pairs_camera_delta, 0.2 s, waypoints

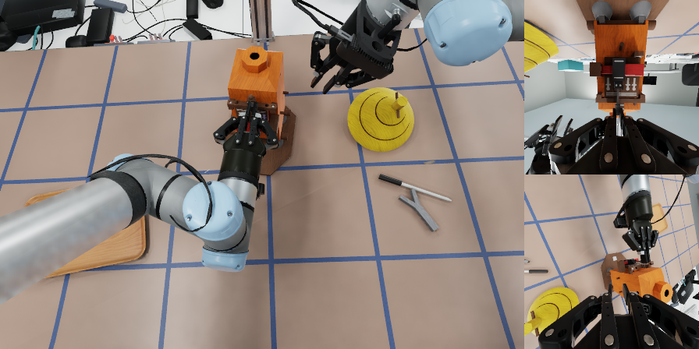R 116 -176 652, -39 39 83, -88 -42 -21, 24. L -20 -135 691, 14 -90 41, -99 -11 10, 9. Camera 798, -5 -42 -91

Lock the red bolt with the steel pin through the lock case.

R: position x=+0 y=+0 z=+0 rotation rx=+0.2 ry=-0.1 rz=-0.3 grip=-1 | L: position x=-1 y=+2 z=+4 rotation rx=-0.9 ry=+0.0 rz=+0.0 grip=-9
